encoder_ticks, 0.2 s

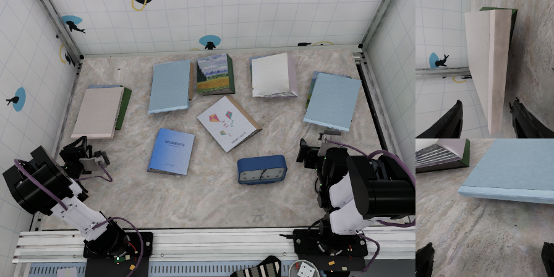R joints 1 88 0 64 2 6, 302 -313 42, 92 -4 -40, -8 -99 -8, 92. L joints 44 100 15 60 46 102, 313 442 61, 96 -8 -28, -29 -8 -95, 42. Camera -172 -7 943, 49 5 -87, 0 -100 -5
2063,3049,2050,2778,2066,2114,92,2547,3188,2219,2733,2577,3214,42

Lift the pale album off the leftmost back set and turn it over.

2063,3049,2050,2778,2066,2114,92,2541,3190,2222,2731,2561,3212,44
